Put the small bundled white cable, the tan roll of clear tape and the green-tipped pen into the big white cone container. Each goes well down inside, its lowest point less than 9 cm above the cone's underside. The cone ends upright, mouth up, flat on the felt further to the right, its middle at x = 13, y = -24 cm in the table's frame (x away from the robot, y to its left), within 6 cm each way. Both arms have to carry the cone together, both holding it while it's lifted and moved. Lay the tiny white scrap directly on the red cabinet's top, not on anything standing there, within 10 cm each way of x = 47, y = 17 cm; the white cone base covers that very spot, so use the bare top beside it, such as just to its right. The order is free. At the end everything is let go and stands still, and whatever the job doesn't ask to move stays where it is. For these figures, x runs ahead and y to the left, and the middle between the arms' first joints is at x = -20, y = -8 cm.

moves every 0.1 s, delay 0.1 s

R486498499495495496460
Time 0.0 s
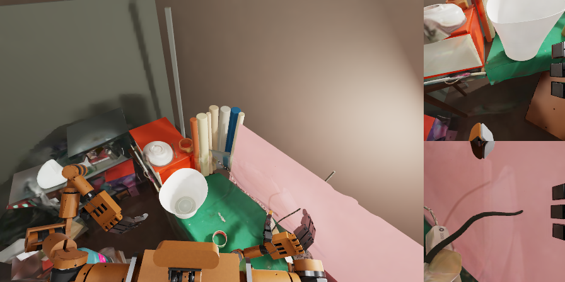C549 R599753342501535594404473511114e593776244 L383753350499563578600503499121e335739309

R472495498489489491460
R461498500485484488463
R456498502484481487460
R454504508484478487508
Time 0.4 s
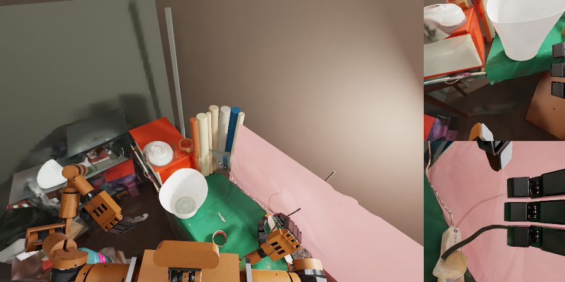C549 R583753342488555583401487494036e598774236 L383753350499563578600503499121e335739309

R456509512484477488495
R456514515484476489500
R457518517485475489500
R459521519486474490500
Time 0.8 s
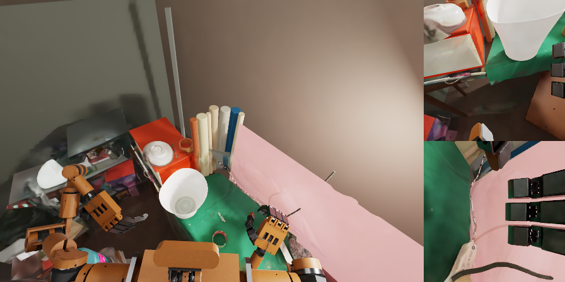C549 R564757348472575560408497461031e609770231 L383753350499563578600503499121e335739309

R460525520486474491500
R462526519487474491500e524494510
R463526518487473491500e521496513
R465524514488473491500
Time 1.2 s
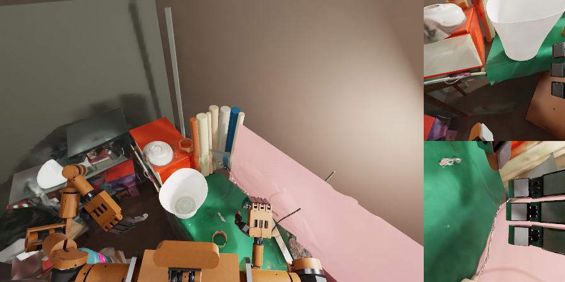C549 R547768356464588530430495429031e620768235 L383753350499563578600503499121e335739309

R466523510489473491500
R470519505490474491500
R473515500491474491500
R477510492493474491500
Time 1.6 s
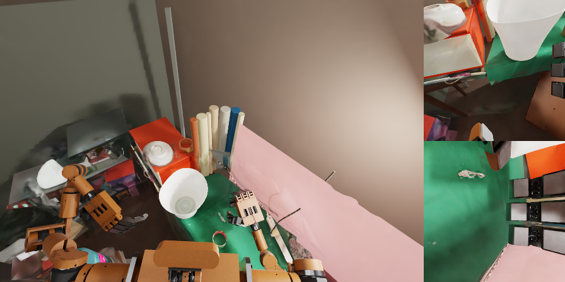C549 R532776358472596500466490406031e633763252 L383753350499563578600503499121e335739309

R477505484494473493500e559469574
R483502479497472491500
R487501475499472490500
R489501473502473489500
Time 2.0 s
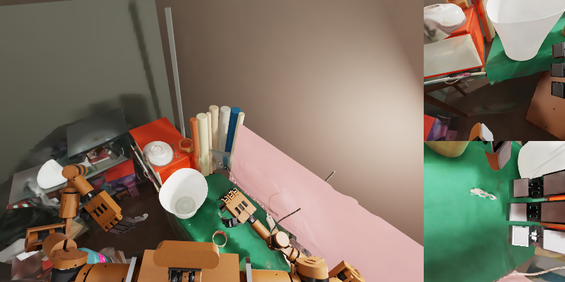C549 R523778348485598487501487401031e647753274 L383753350499563578600503499121e335739309

R488503468504473488500
R490502472505476489500
R491507473504479490500
R493504484504485492500
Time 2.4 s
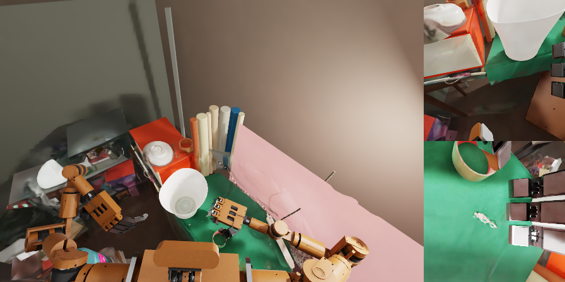C549 R518779334502599488536488407031e653740293 L383753350499563578600503499121e335739309

R497506491506490492500
R500503499505496496500
R502500503
R502500504
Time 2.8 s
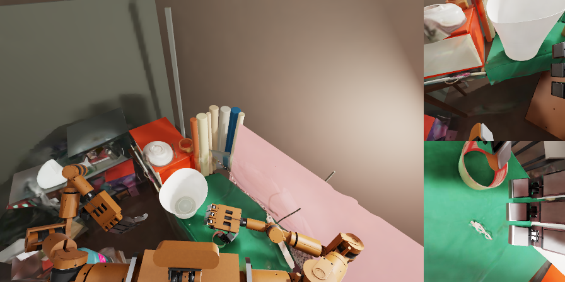C549 R516781330509599494545490411031e651741296 L383753350499563578600503499121e335739309

R502500503
R502500504
R502500504
R501500503
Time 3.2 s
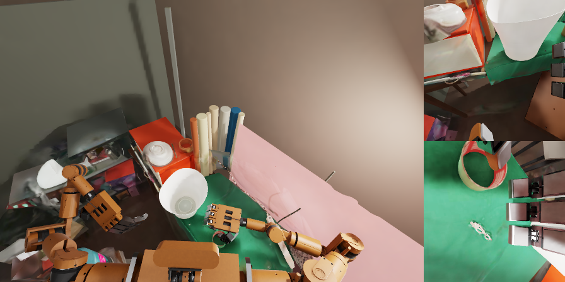C549 R516781330509599493545490411031e651741296 L383753350499563578600503499121e335739309

hold
hold
hold
R500511503
R500521505
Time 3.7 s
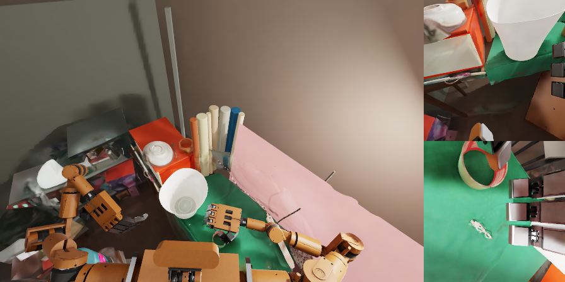C549 R517782333509599496543492410031e650743294 L383753350499563578600503499121e335739309

R500523502e486531473
R500523499e485530472
R500517500
R499512499
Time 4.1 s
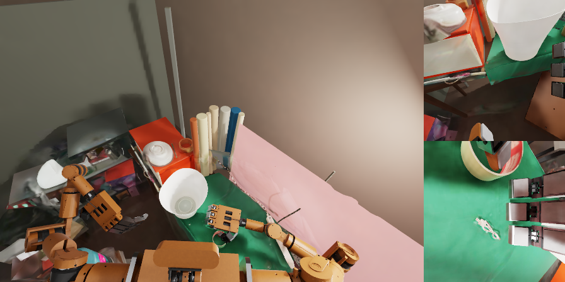C549 R518793333510599494543491410031e646752286 L383753350499563578600503499121e335739309

R499506499
Re496506494
Re497505495
hold
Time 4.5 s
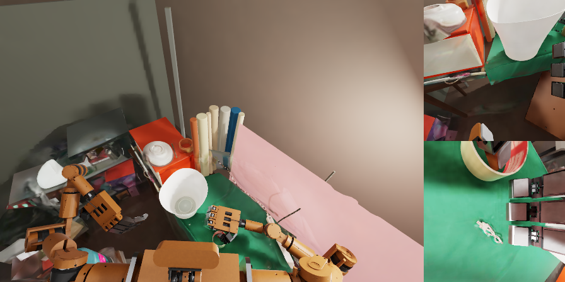C549 R517793333509599494543491410031e644754284 L383753350499563578600503499121e335739309

hold
hold
R500500500500500500471
R500500500500500500471
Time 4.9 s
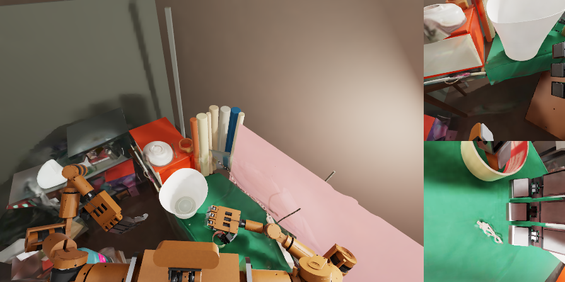C549 R517793333509599494544491410000e644754284 L383753350499563578600503499121e335739309

hold
hold
hold
hold
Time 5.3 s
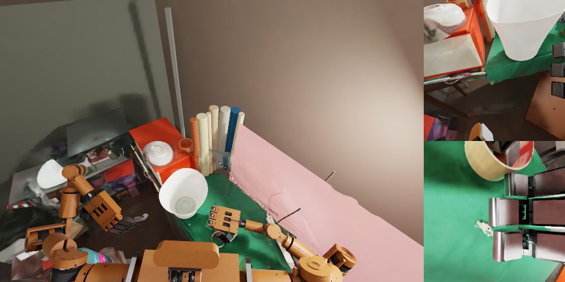C549 R517793333509599494543491410000e644754284 L383753350499563578600503499121e335739309

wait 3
R500488500
R501476501
R504464507500500502500e505493505
R505455513500500503500e503495504
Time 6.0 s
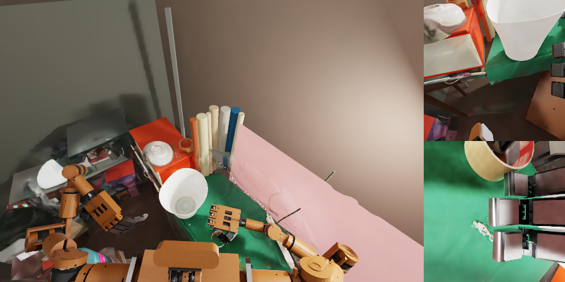C549 R517784333508599493544490411000e646751287 L383753350499563578600503499121e335739309

R506451516499501504500
R507448521499501505500
R501446522499501505500
R495444521500501504500
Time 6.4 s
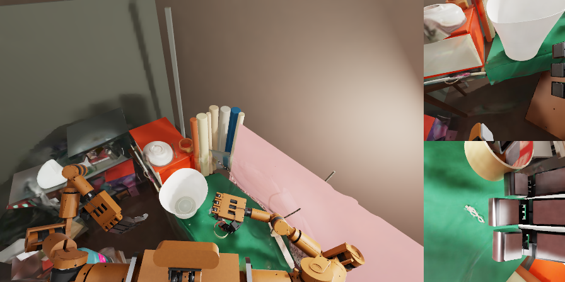C549 R519762341501599489543490410000e646747293 L383753350499563578600503499121e335739309

R488446521
R483447521e476497534
R476450523503501500500e464504537
R470454520503502500500
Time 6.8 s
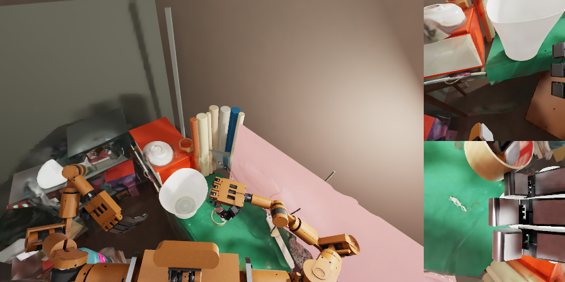C549 R512740350498599489543491410000e636745308 L383753350499563578600503499121e335739309

R464462524504503497500
R457470526504504496500
R450478524503505496500e386524515
R449490526502507494500e403504511
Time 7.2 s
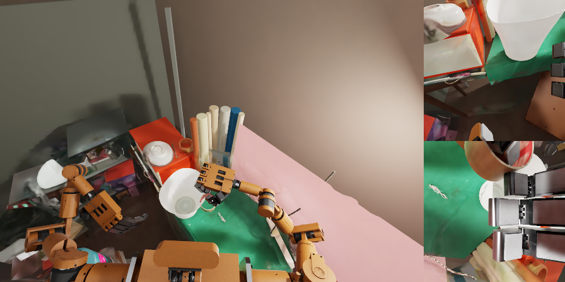C549 R496726361504600496536494407000e604750320 L383753350499563578600503499121e335739309

R444493525502509494500
R446499525502510492500
R452506522502510491500e430488493
R455512517502509491500e439489487
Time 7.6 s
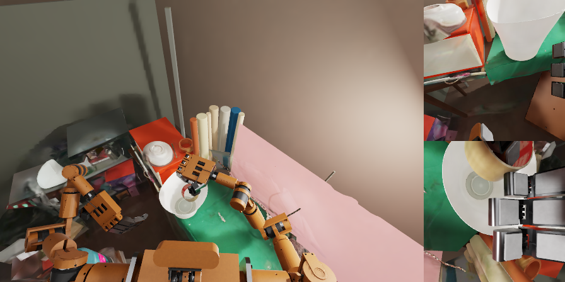C549 R474726373515599497522493403000e572749321 L383753350499563578600503499121e335739309

R470528509505505491500
R485543504507501490500
R494551501508498489500e493519477
R499556500509497488500e497521475
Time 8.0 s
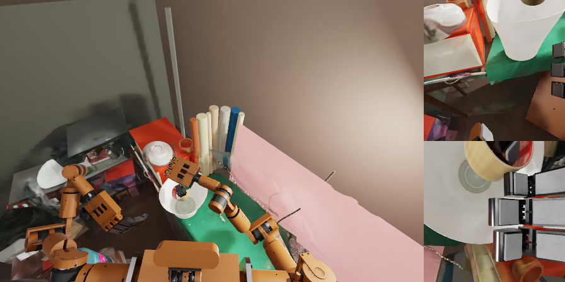C549 R466743377531595506518500402000e561751316 L383753350499563578600503499121e335739309

R499553497507497490500
R500548499507497491500
R501543499505497493500
R502537498504498494500
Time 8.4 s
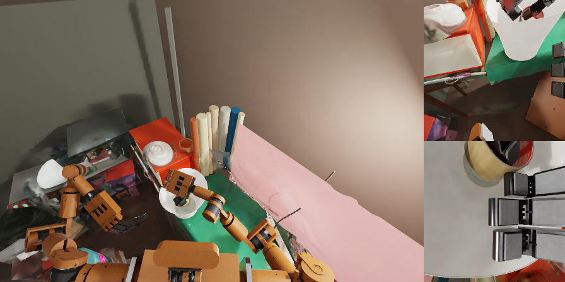C549 R466763376543589516523507403000e562758308 L383753350499563578600503499121e335739309

R504533496502499497500
R505531495
R505523496
R503514498e510504499
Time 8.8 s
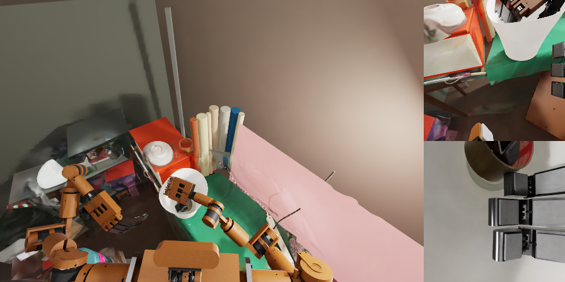C549 R467776374545588518524508403000e566762305 L383753350499563578600503499121e335739309

R501507499e506501503
hold
hold
hold
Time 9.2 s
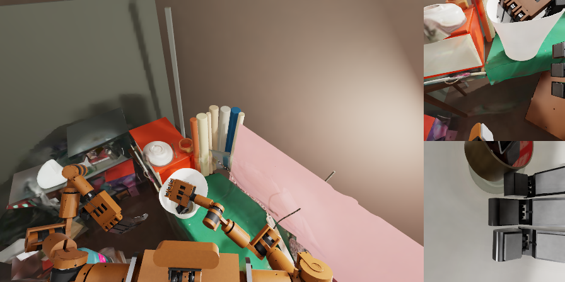C549 R468778374545588518524507403000e568763304 L383753350499563578600503499121e335739309

hold
R500500500500500499526
R500500500500500499526
R500499500501500500509
hold
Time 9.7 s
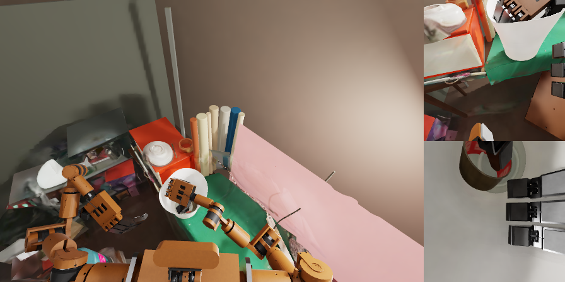C549 R468778374545587518524508403026e568763304 L383753350499563578600503499121e335739309

hold
hold
hold
hold
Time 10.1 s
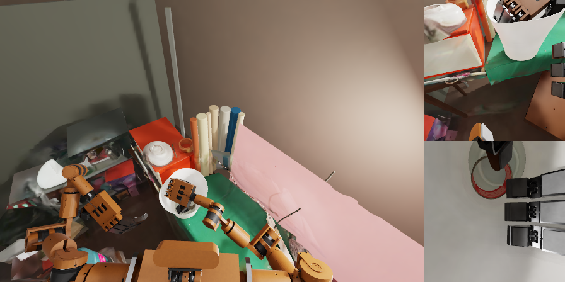C549 R468778374545587518524508403027e568762305 L383753350499563578600503499121e335739309

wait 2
R497482502499500501500
R494463505498501502500
R494448505496502505500
R495439504494503509500
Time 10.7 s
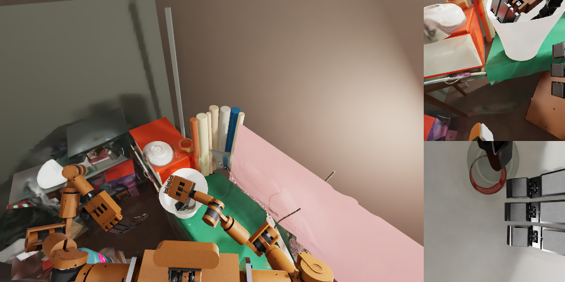C549 R466765375542590514522505403027e564758309 L383753350499563578600503499121e335739309

R498438502492503511500
R499437501491504512500
R503440501492504512500e478483504
R505443502493503511500e477483502
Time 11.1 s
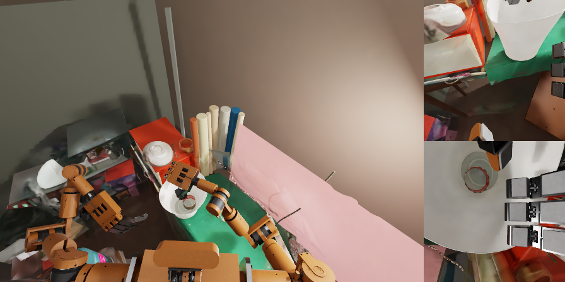C549 R466738376526597501516497401027e560751314 L383753350499563578600503499121e335739309

R521461505496501510511
R535478507501499508511
R549494508503501508507
R559507509504502507507e538529485
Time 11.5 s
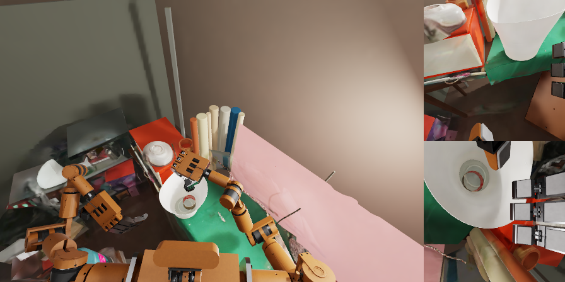C549 R480726378513599501516499401043e563752313 L383753350499563578600503499121e335739309

R562512507504504508507
R561514504503507508508
R561519502502508507508
R559523498502508507508
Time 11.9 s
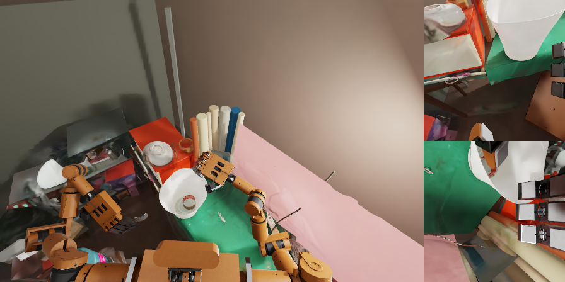C549 R506732380502600506507506400057e579765302 L383753350499563578600503499121e335739309

R551531492501506506508
R544539488499505505508
R534548482497503502507
R524553476496501501507
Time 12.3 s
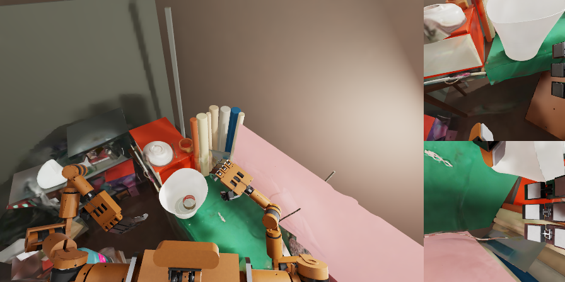C549 R525748375496600507499507400070e593774281 L383753350499563578600503499121e335739309

R516556472496500500507
R509556469496499499507
R504554469496498498505e527497457
R500553468496498497505e525495462
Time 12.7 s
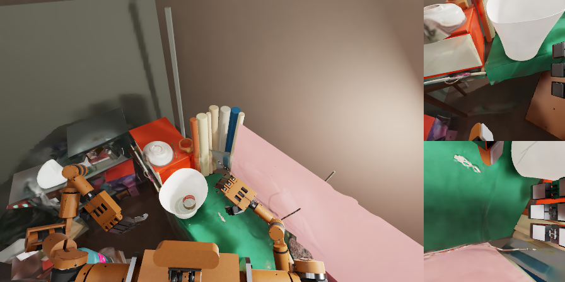C549 R529771363498600502500502400081e603775260 L383753350499563578600503499121e335739309

R499549475497498497500
R499544482498499498500
R499531490
R499518496
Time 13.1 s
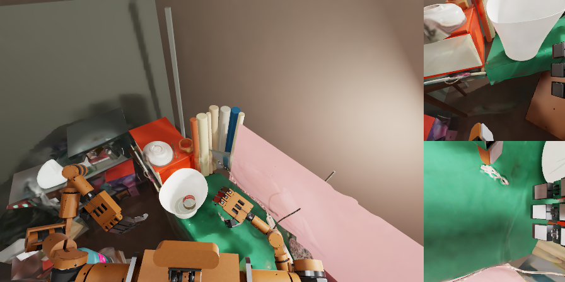C549 R529789355502600499502499400081e609774250 L383753350499563578600503499121e335739309

R499508499
hold
hold
hold
